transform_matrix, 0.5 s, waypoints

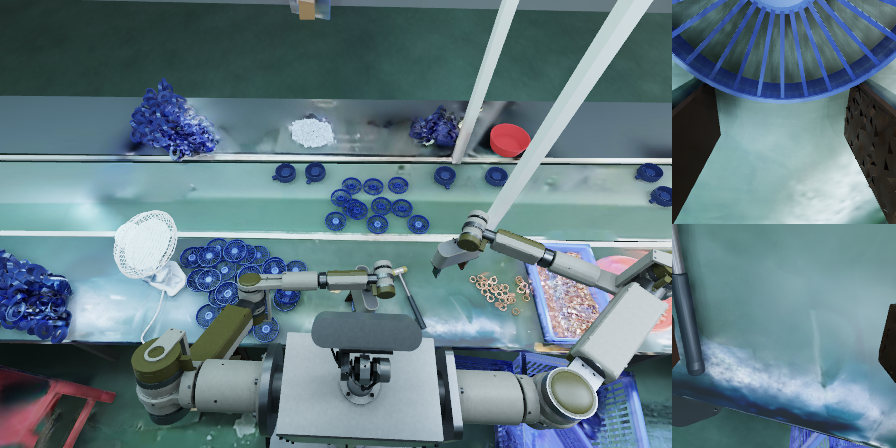R 424 -308 172, 0 0 -100, 35 -94 0, 84. L 338 1 17, -7 27 -96, -97 -26 0, 51. Camera -113 35 1261, 54 2 -84, 4 -100 0
right matrix: 0.937 0.350 0.002 0.424 0.350 -0.937 0.001 -0.308 0.002 0.000 -1.000 0.172; gripper: 0.084
left matrix: 0.249 -0.966 -0.068 0.338 -0.928 -0.258 0.269 0.001 -0.277 -0.003 -0.961 0.017; gripper: 0.051

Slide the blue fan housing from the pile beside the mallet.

right matrix: 0.937 0.349 0.002 0.424 0.349 -0.937 0.001 -0.308 0.002 0.000 -1.000 0.172
left matrix: 0.248 -0.966 -0.067 0.337 -0.928 -0.257 0.268 0.004 -0.276 -0.005 -0.961 0.057; gripper: 0.052
